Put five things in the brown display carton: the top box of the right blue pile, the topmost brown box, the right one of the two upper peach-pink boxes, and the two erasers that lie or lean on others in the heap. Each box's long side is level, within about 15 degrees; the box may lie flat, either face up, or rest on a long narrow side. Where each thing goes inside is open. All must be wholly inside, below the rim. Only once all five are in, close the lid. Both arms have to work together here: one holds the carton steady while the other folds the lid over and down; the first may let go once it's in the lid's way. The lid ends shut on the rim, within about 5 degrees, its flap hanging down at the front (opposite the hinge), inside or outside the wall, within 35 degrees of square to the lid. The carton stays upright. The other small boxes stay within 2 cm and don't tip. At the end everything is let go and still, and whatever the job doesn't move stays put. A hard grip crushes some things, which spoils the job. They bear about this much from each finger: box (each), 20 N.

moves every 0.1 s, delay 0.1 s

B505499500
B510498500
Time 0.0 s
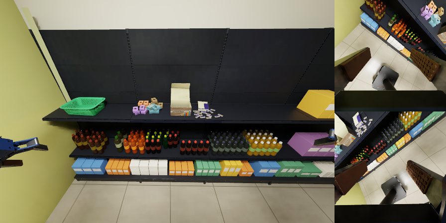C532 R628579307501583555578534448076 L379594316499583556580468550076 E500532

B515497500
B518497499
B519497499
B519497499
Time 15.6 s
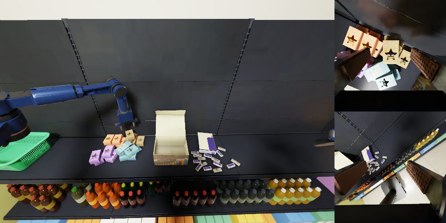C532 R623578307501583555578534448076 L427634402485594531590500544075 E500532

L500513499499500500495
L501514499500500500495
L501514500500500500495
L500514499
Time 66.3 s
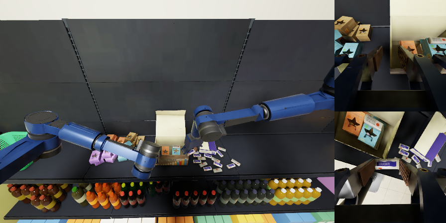C532 R528638353502596527593489534049 L476647364501564576600500499033 E500532

R465501525498520505500
R462501522498520506500
R467501517498517506500
R479500510499511504500
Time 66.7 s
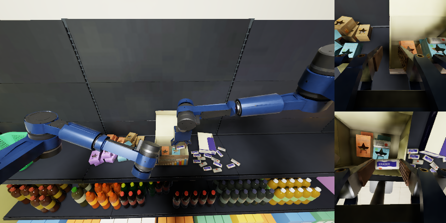C532 R514639364501597523600497505049 L476647364501564576600500499033 E500532

R492500503500504501500
hold
hold
hold
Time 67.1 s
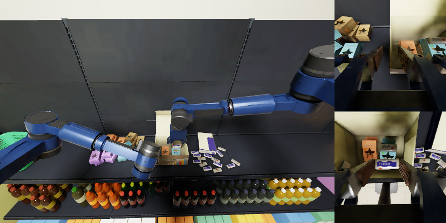C532 R510639365501597522600500499049 L476647364501564576600500499033 E500532

hold
R500506500
R500512500
R500514500
R500514500
R500509499
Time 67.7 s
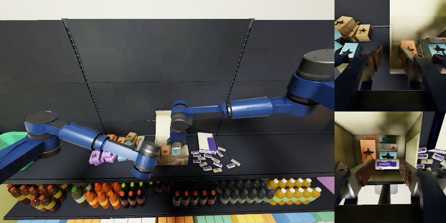C532 R509644366501597523600500499049 L476647364501564576600500499033 E500532

R500509499
R500513500
R500515499
R500514499
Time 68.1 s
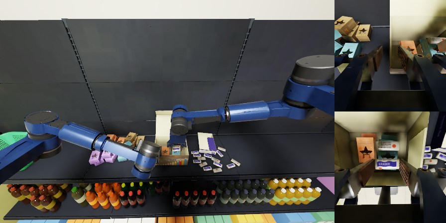C532 R509648365501597523600500499049 L476647364501564576600500499033 E500532

R500509500
R500505500
R500505500
R500504500500500500514
